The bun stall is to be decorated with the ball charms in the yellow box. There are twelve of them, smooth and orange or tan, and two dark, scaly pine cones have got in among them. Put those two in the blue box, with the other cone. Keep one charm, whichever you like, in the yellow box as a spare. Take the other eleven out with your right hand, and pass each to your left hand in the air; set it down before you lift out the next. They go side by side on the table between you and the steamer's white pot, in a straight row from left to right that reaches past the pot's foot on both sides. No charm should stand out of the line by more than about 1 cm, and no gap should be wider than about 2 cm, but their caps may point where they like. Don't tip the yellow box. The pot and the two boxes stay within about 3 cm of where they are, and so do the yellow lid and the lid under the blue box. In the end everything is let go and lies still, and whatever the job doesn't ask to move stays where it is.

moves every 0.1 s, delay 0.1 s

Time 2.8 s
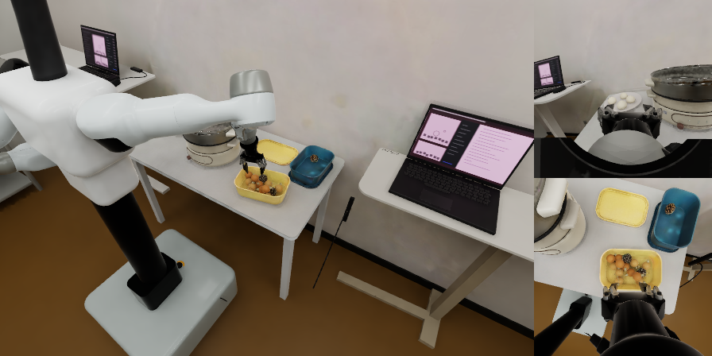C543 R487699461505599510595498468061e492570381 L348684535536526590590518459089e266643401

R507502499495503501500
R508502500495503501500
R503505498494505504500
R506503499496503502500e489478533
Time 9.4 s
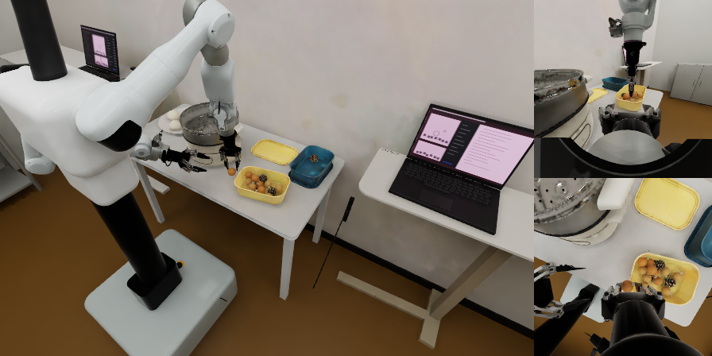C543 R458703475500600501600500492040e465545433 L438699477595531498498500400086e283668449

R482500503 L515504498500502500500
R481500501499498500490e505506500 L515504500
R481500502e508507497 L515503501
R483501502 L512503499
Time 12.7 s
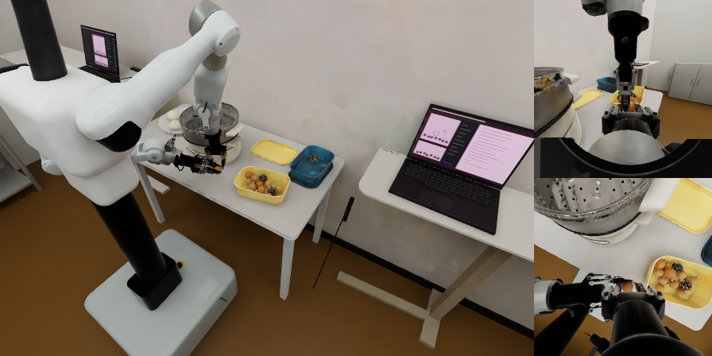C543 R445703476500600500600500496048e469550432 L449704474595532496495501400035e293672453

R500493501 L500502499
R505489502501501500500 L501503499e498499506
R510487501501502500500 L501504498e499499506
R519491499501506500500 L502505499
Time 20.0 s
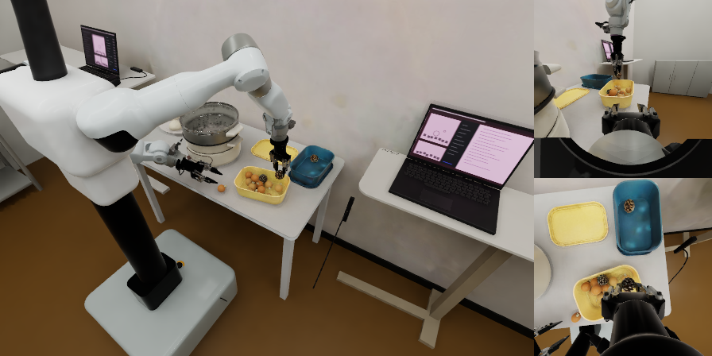C543 R518704471508600506579497439038e487563408 L447713469592532476475501403057e294669467

R530500518503497495490
R531500518503498494490e496505516
R531500519504498495490e495504518
R533500516503497494490
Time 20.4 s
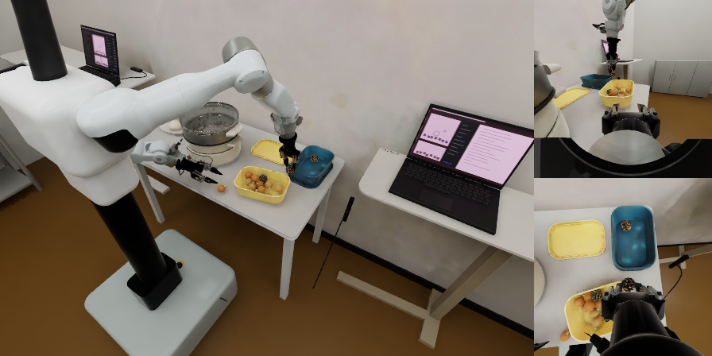C543 R530703479514598512581496442038e487566412 L447713469592532476475501403057e294669467

R534500516503498494490
R531501517503498495490
R531501517503498494490
R525507515503498495490e495513518
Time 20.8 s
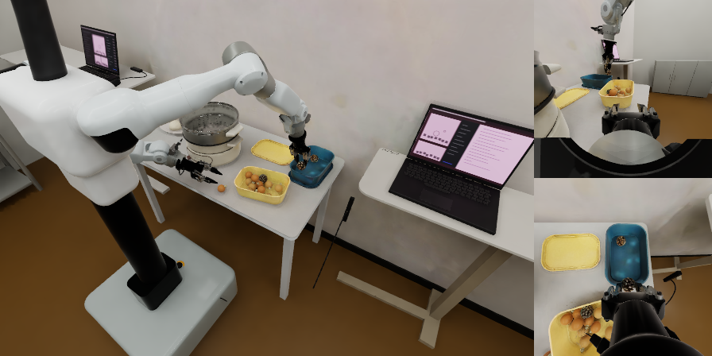C543 R544703486522596518583492444038e486571417 L447713469592532476475501403057e294669467

R519514512502498497490e495516520
R513524505
R508529503
R502522500
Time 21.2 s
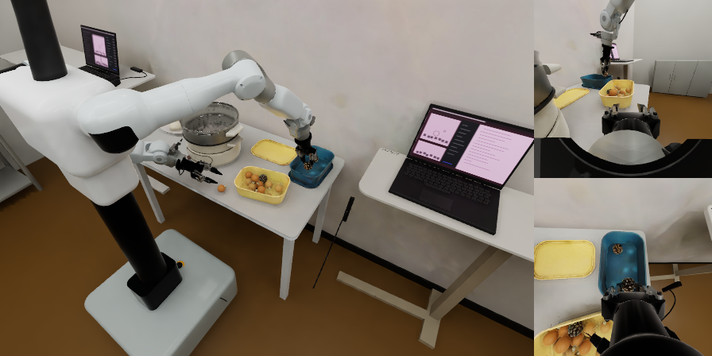C543 R549711490524595520583491445038e485578423 L447713469592532476475501403057e294669467

R501519501
R501517502
R499518501
R499515501
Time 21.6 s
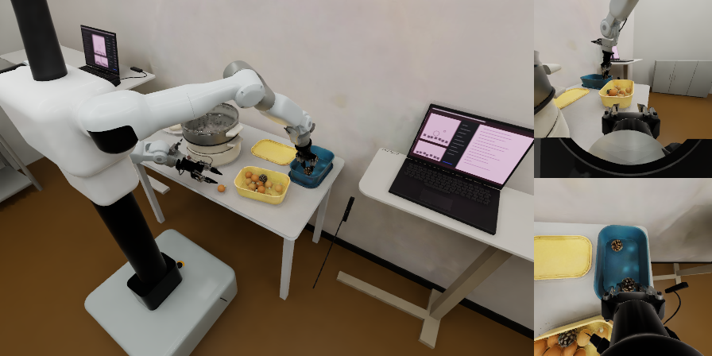C543 R550718490524595520583490445038e484584425 L447713469592532476475501403057e294669467

R500509501
R500508501
R500507501e495504508
R499508501e495504509
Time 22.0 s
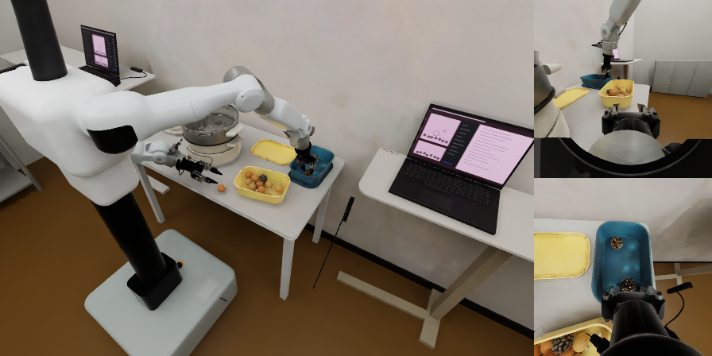C543 R550721491523595520583491445038e484588427 L447713469592532476475501403057e294669467

R501508500
R501508500
R500507500
R500504500
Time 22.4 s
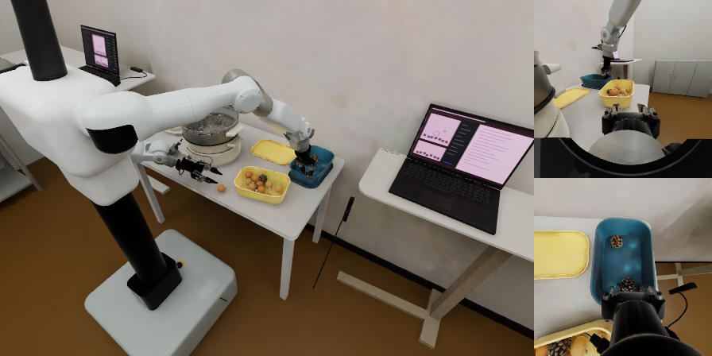C543 R550724490524595520583490445038e483590429 L447713469592532476475501403057e294669467

hold
hold
hold
R499499501501500499514
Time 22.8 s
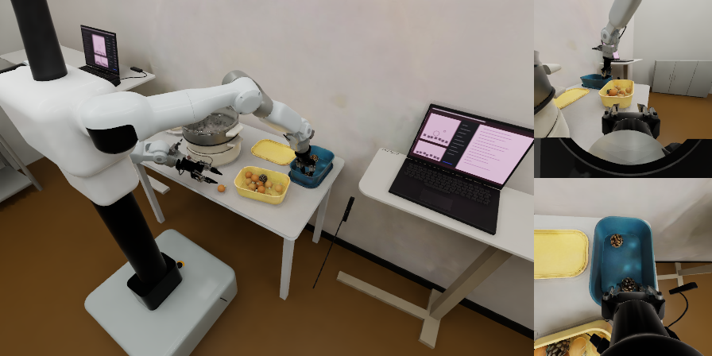C543 R550725490524595520583490445038e482590429 L447713469592532476475501403057e294669467

R499499501501500499514
R499497499500500500511
R502494499
R501486499
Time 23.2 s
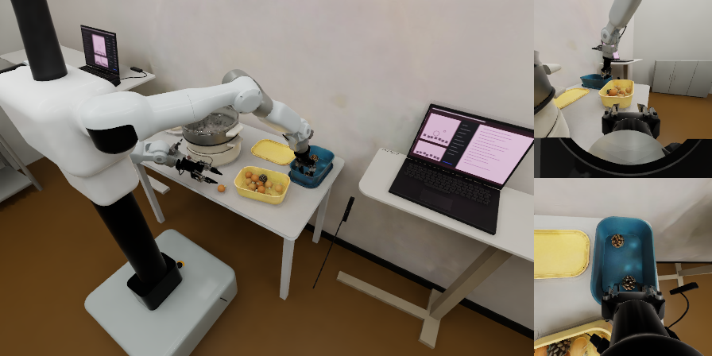C543 R550724491524595520583490446050e483588428 L447713469592532476475501403057e294669467

R500479498
R499467498
R497460497
R490463497499499501500
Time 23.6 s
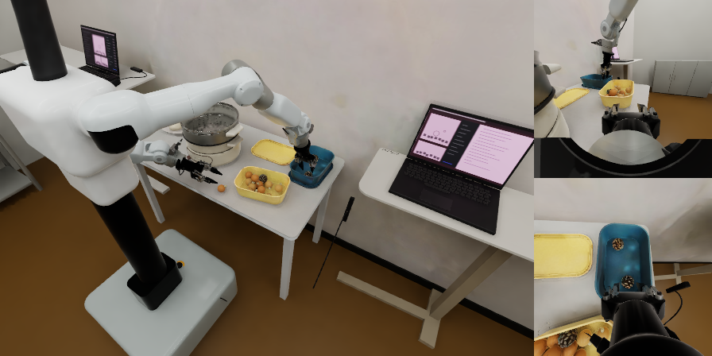C543 R548713490524595520583490446050e483580426 L447713469592532476475501403057e294669467

R484470497
R476482496498498502500
R470491495497498503500
R468496495497497503500
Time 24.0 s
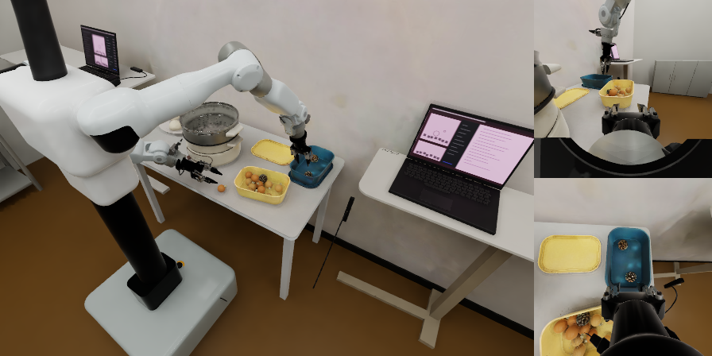C543 R540706488521596517585491448050e483569424 L447713469592532476475501403057e294669467

R465497497497497503500e492481505
R465497496497497503500e491482506
R466496496497496503500
R467496495497497503505
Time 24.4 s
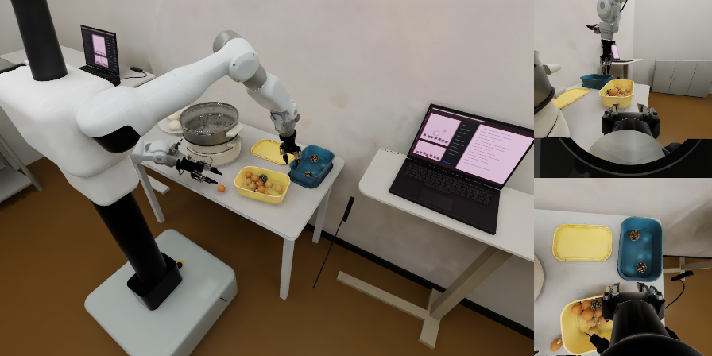C543 R526705486515598514587494452050e480563425 L447713469592532476475501403057e294669467

R467497495497497503505
R465498496497497503500
R465497496497497503500
R465497497497497503500
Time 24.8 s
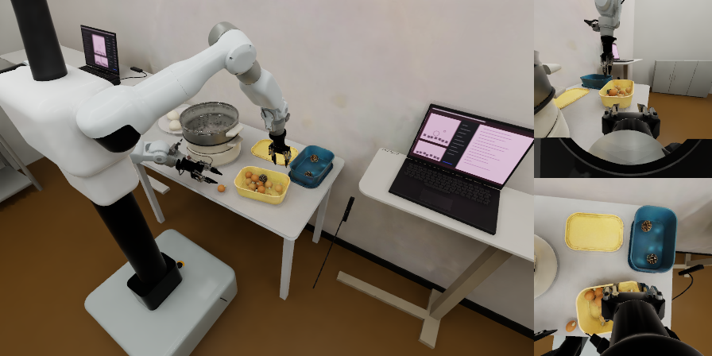C543 R512704484509599509589496455055e478558426 L447713469592532476475501403057e294669467

R465497496497497503500e490488507
R464497496496496503500e489488508
R469497496496497502500
R480498498
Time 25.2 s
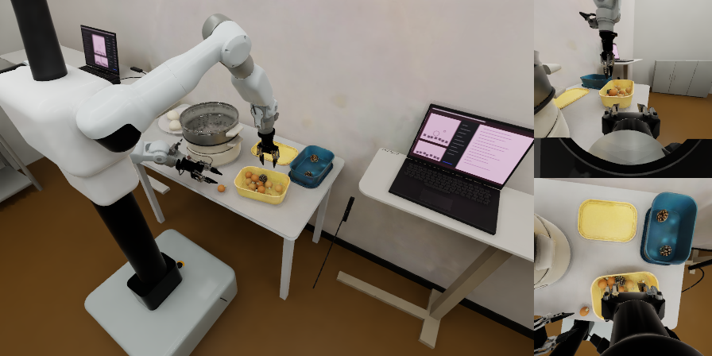C543 R499704482505600504591498458055e475555428 L447713469592532476475501403057e294669467

R483499498499498501500
R483499498499498501500
R483498498499498501500
R486498498499498501500
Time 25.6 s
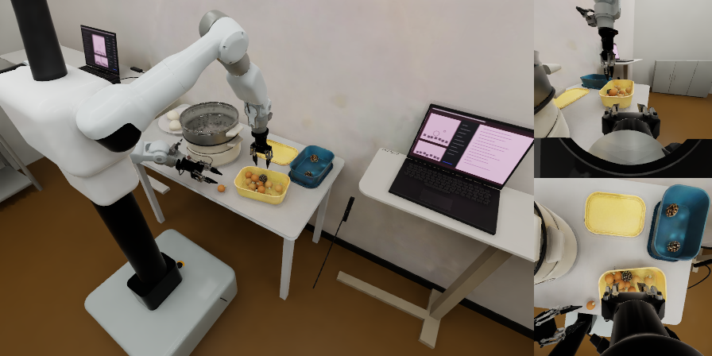C543 R492703481503600503592499460055e474553429 L447713469592532476475501403057e294669467

R492499499
R493499500500499500505e495496505
R492499499499499501505e494496505
R493499498
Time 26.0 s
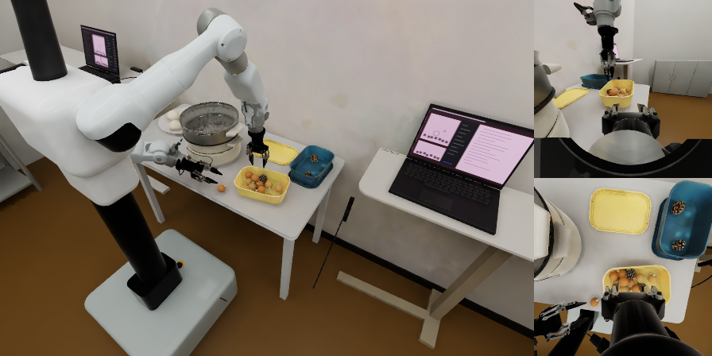C543 R489703481501600501592500462058e472552430 L447713469592532476475501403057e294669467

R494499498
R493499498
R495499499
R498499500
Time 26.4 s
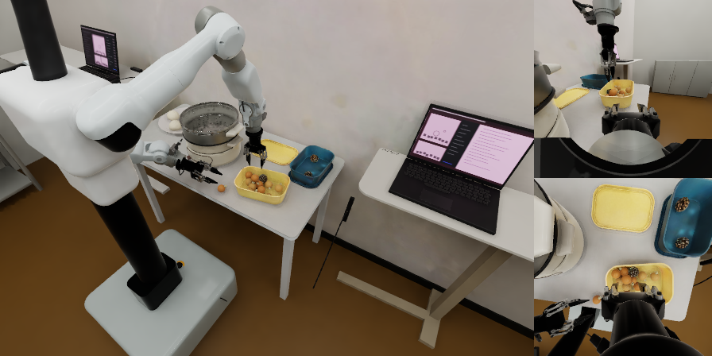C543 R487703480500600501592500462059e471552430 L447713469592532476475501403057e294669467

hold
hold
hold
hold
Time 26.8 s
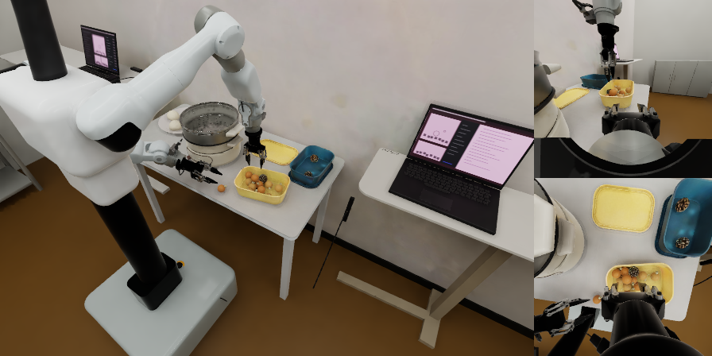C543 R487703480501600501592500462059e471552431 L447713469592532476475501403057e294669467

hold
R498513501 L499499500
R497526502
R496533498 L498498501
R498532497 L497498501500499500500
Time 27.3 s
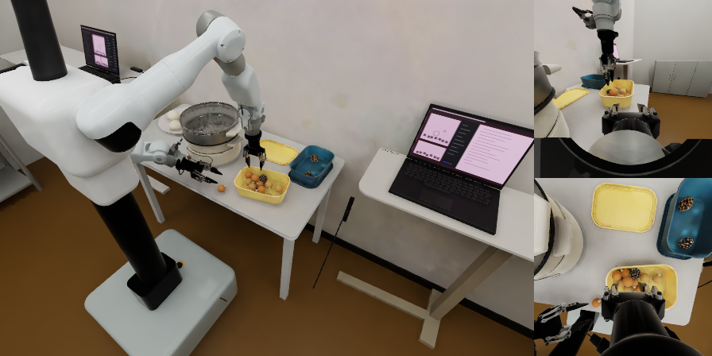C543 R486710481501600502592500462059e472556433 L447712470592532476475501403057e294669467

R499525497e510524501 L497497501
R499521498e510521498 L497497501500498500500
R499514498 L496495503500497500500
R500510497 L495495501
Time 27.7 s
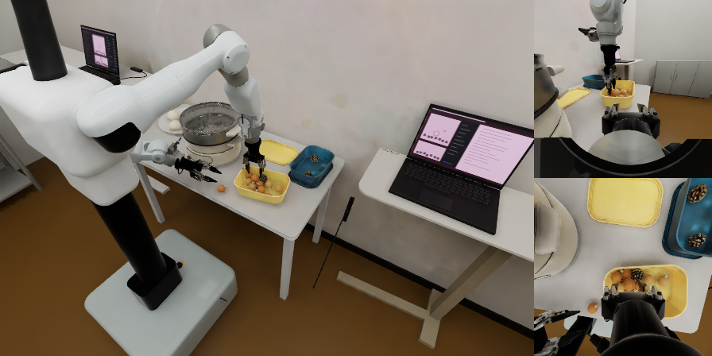C543 R485718481501600501592500462059e474563434 L446711470592532479477501403057e292669466

R501505498 L495494502500497500500
R501504498 L494493503500496500500
R501503498499500501496 L493492501500497500500
R501503498 L493492502500497500500
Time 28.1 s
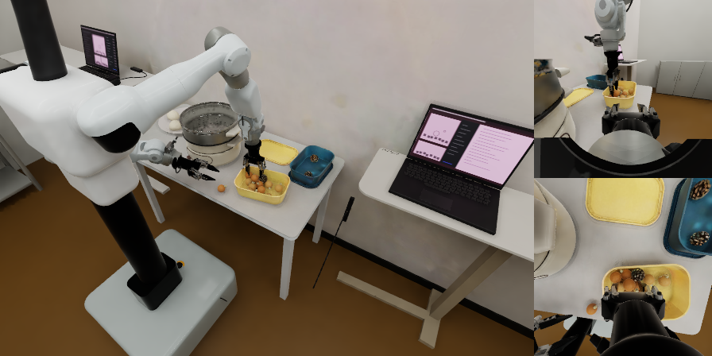C543 R486719481501600501592500462059e475564434 L444708471593532482481501402057e289668464

R501502498500500500493 L494491503500496499505
R500502498500500500495 L493491503500496499505
R500502498499500500469 L494492503500496500500
R501502498500500500471 L495492503500496500500
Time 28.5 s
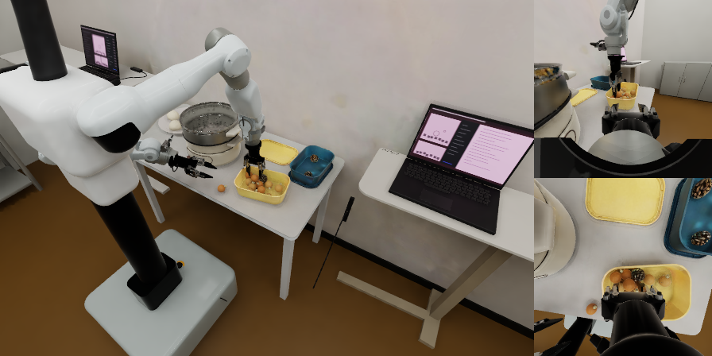C543 R486719481500600501593500462044e475565434 L442705473594531488487501401062e286667462

R500502499500500500480 L496492502500496500500
R499502499500500500489 L496493502500497500500
R499496499500500500489 L498494502500497500500
R499490499500500500489 L499495503500497500500
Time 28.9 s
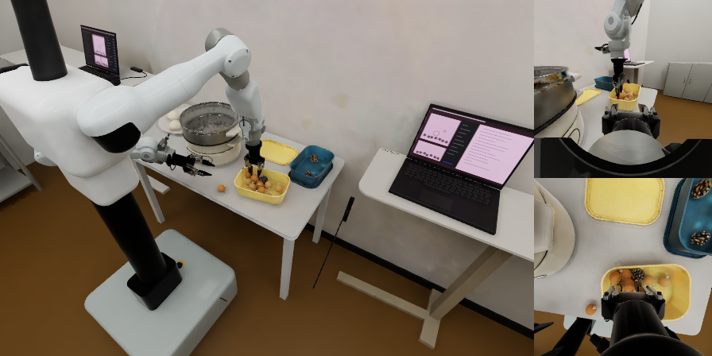C543 R486719481501600501593500462035e475564434 L440703474595532492491501400062e284667460

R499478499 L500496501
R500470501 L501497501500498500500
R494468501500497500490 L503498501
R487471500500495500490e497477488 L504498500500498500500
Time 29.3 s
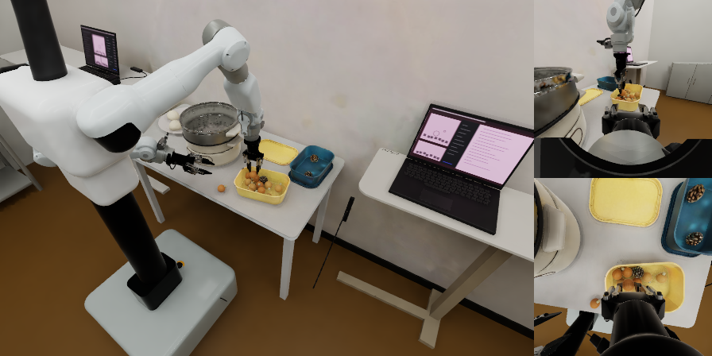C543 R484710480500600500593500464035e474558431 L441702474595532494494500400062e284667459

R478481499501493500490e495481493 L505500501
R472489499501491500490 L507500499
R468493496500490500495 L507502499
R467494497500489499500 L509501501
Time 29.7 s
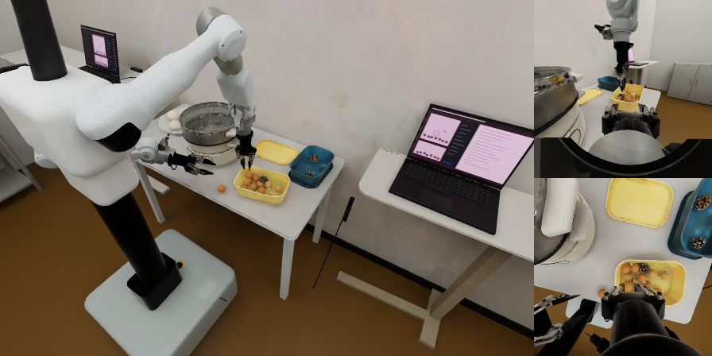C543 R474705478500600500597500474024e472552430 L443702473595532495495499400062e286668458

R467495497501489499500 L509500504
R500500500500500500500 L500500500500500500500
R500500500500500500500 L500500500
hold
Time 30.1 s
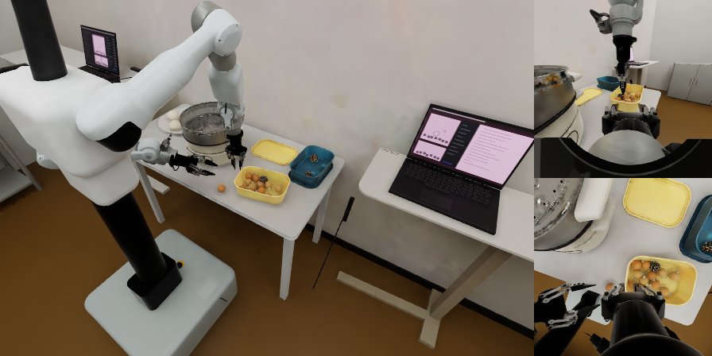C543 R469705478501600501598499480024e470550431 L444703473595532495495499400062e287669458

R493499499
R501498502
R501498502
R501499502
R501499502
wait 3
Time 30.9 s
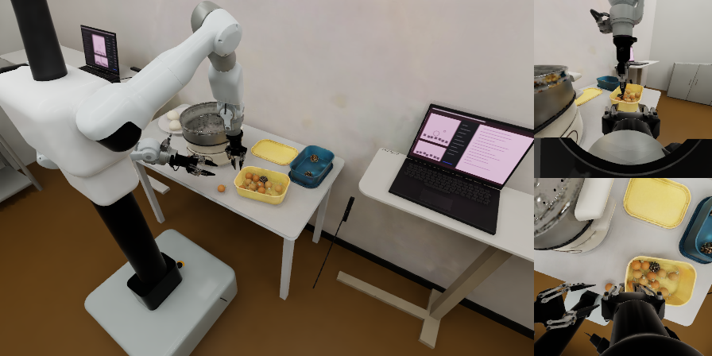C543 R467705477501600501598500482024e470550431 L444703473595532495495499400062e287669458

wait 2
R503500499
R506501497500498500500
R514502493500497500506
R520504490500496500506
R526505487500495500511
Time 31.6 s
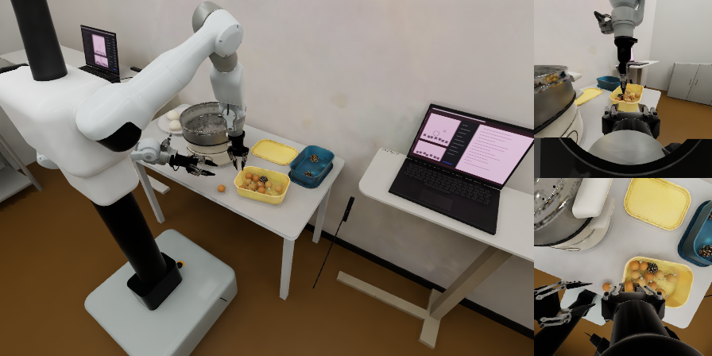C543 R472705476501600501599499487029e471550430 L444703473595532495495499400062e287669458

R529506485499495500508e502500498
R531507483499495500511e499499501
R530505486500494499508
R520503490500497500505
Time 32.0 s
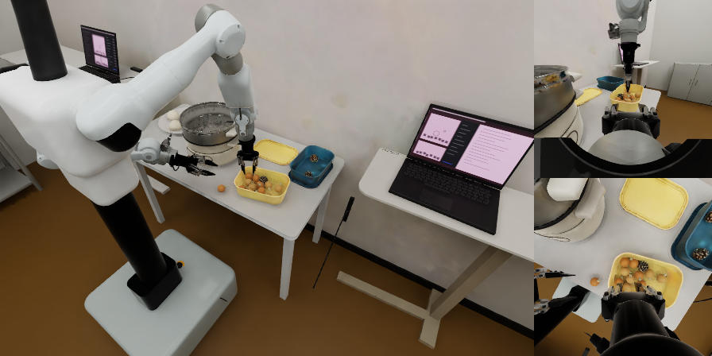C543 R483707471501600501600499497041e472550428 L444703473595532495495499400062e287669458

R516503492500498500508
R516503492500497500507e497500505
R515504491499498500505e496500506
R513503491498498499500
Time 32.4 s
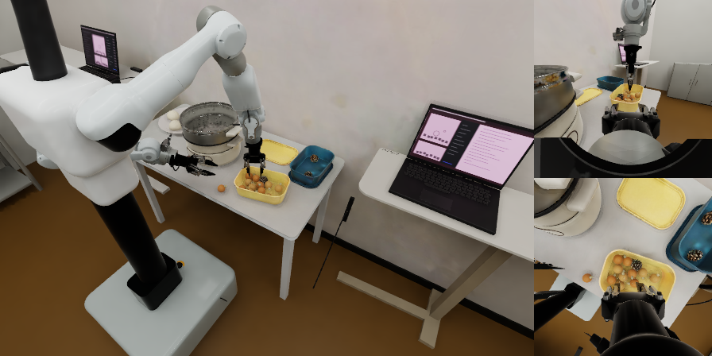C543 R489708468501600502600499501048e473550427 L444703473595532495495499400062e287669458

R507503495
R505503495500499501500
R506503495
R508503494500499500500
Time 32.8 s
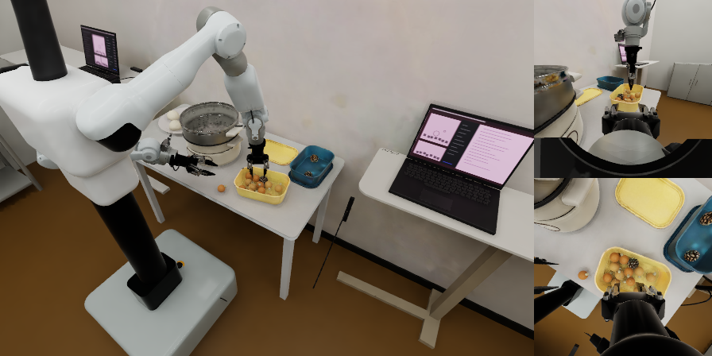C543 R491708467500600502600499503048e473551428 L444703473595532495495499400062e287669458

R507503494
R507503494499499500500
R505503495
R502502497
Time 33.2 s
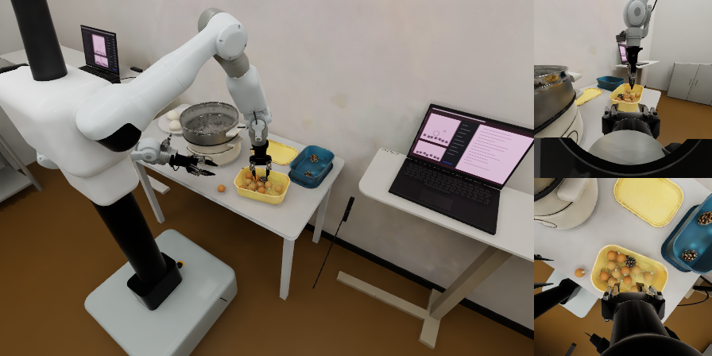C543 R494709466501600501600499505048e473551427 L444703473595532495495499400062e287669458

R499502497
R500502497
R500502498
hold
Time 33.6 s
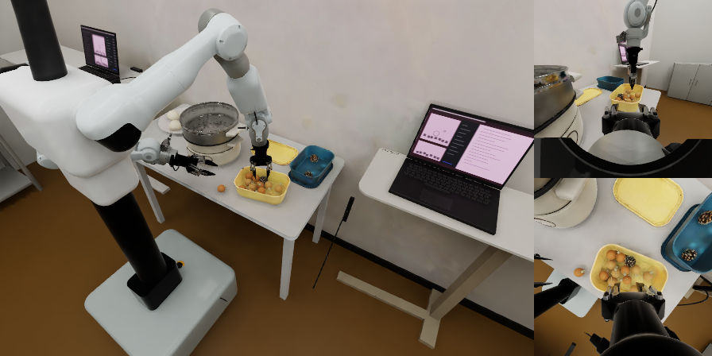C543 R494709466501600501600499505048e473552427 L444703473595532495495499400062e287669458

hold
hold
hold
R500513500500500500511
R499526501500500500511
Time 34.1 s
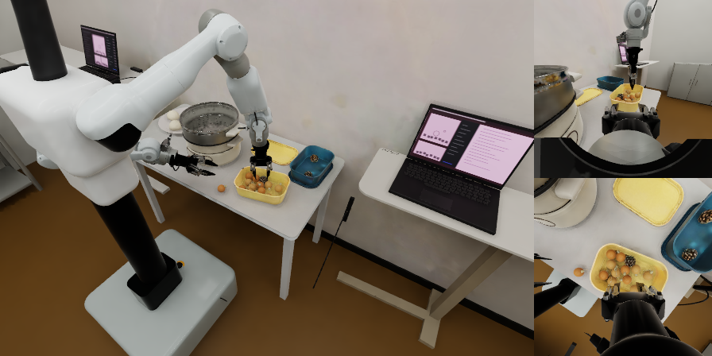C543 R494711466501600501600499505051e474554428 L444703473595532495495499400062e287669458

R498531500500500501508
R498530500
R499524500 L501500500
R499520500
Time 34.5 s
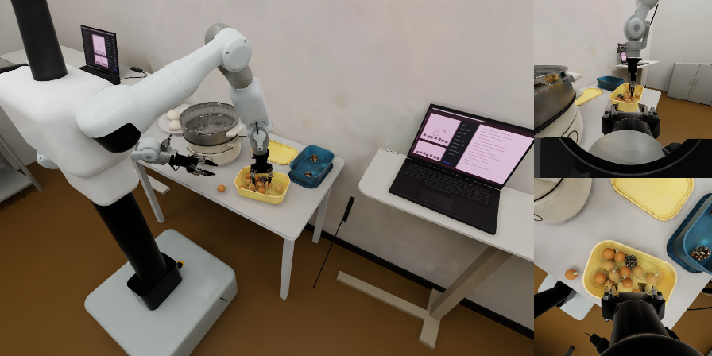C543 R494722466500600501600500505059e476561431 L444703473595532495495499400062e288669458

R499512501
R499507501e504507498 L501501500
R499503502
R500502501
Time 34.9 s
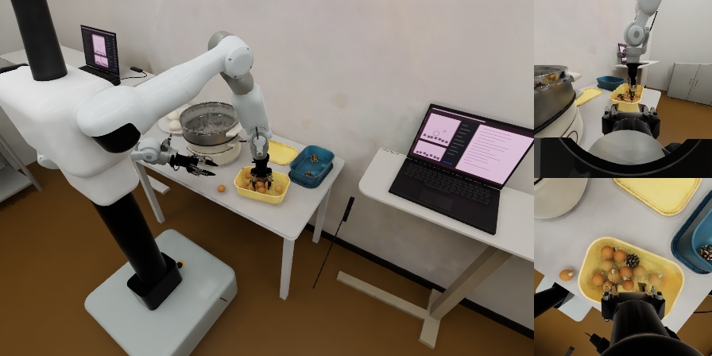C543 R494725466500600501600500505059e477565432 L445703473595532495495499400062e288669458

R500501500500500500496 L501500500
R500501500 L502500501
R500501501500500500494 L502501501
R500501501500500500495 L502501500
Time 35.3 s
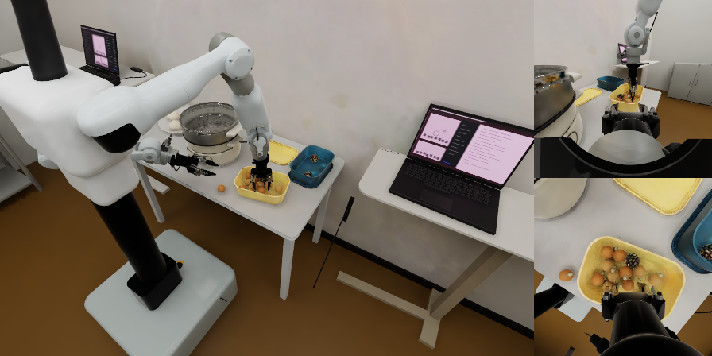C543 R494726465500600501600500504055e477566431 L445703474595532495495499400062e288669458

R500501501500499500469
R499501501500499500471 L501500500
R499501501500500500480 L501501501
R499501501500500500482 L502501500
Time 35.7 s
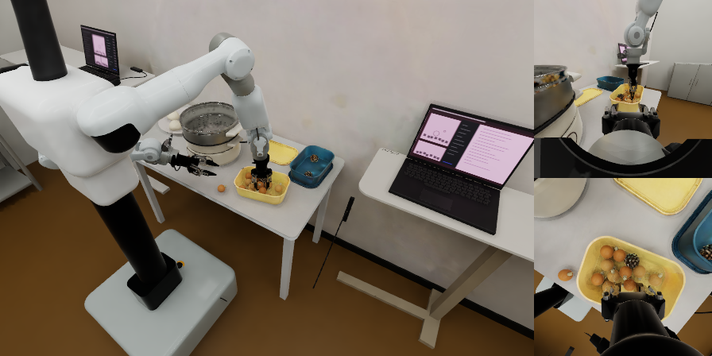C543 R494726465500600501600500505043e477566431 L446703474595532495495499400062e289669458

R499494501500500500482
R499488501501500500482 L501500500
R500474501 L501500501
R502464501 L502500500
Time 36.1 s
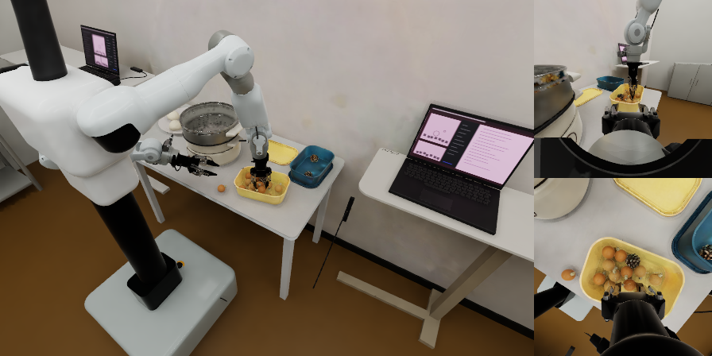C543 R493722465500600501600500505043e477562430 L446703474595532495495499400062e289669458

R503470502
R497471504 L501501500
R491468502
R494476504
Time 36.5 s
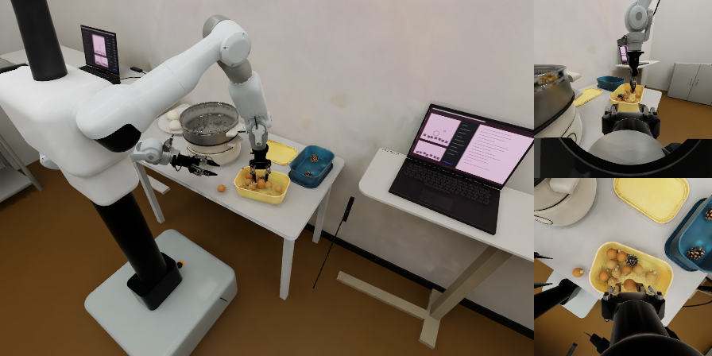C543 R491710466500600501600500504043e475553427 L446704474595532495495499400062e290670459

R487485507500501499490 L501500500
R476489506 L502500500
R466491511500501500490 L502500500
R465494512 L502500499501500499500
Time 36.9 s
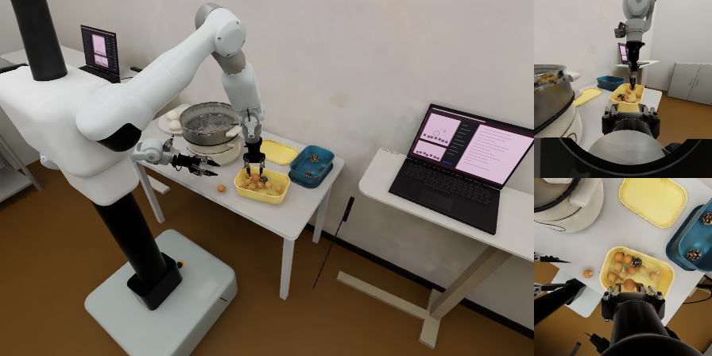C543 R484705468501600501600499501043e471548427 L447704474595532495495499400062e290670459

R463496511500501500490
R464496511 L501501500
R464496510500501500490
R464496511 L501501501
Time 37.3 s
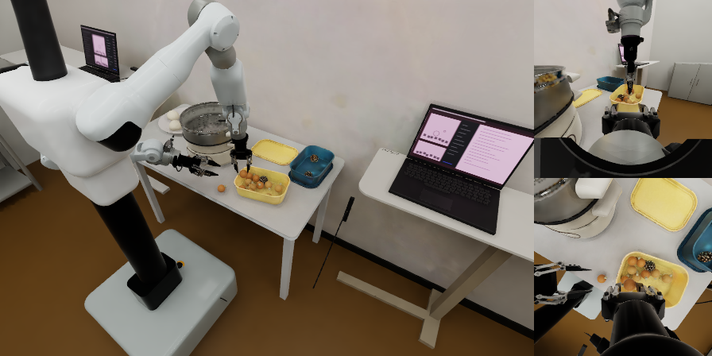C543 R469705472501600501600499498043e467546431 L447704474595531495495500400062e290670458

R464496511501501500490 L502500501
R466496510
R477497506e501501501
R482497505500500500490e505504498 L501501500
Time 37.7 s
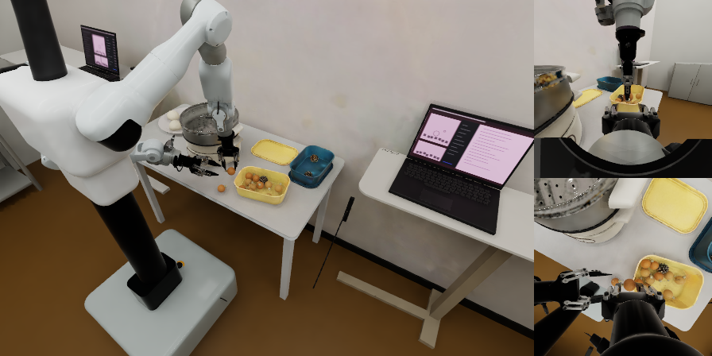C543 R457703476501600501600499498043e464545434 L448704474595531496495500400062e291670458

R482499503
R481500502
R485500502
R490500501e508506496
